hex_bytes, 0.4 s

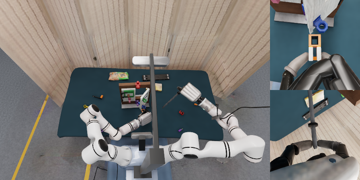R 318 856 517, -11 65 76, -84 -46 27, 9, tips 14 97 112, 5 112 147, -8 78 94, -25 82 77, -43 76 77. L 73 1101 438, -5 88 48, 99 -3 16, 21, tips 18 95 116, 44 115 140, 34 75 79, 51 74 70, 61 80 51. Camera 1255, 0 86 51, 100 0 0

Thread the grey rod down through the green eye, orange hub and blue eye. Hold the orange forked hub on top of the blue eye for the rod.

7FFAA86A971C74F4B5FFF80080080080080080080080080080080080080080080085E8788247E081A821FFF800800800800800800800800800800800800800800800
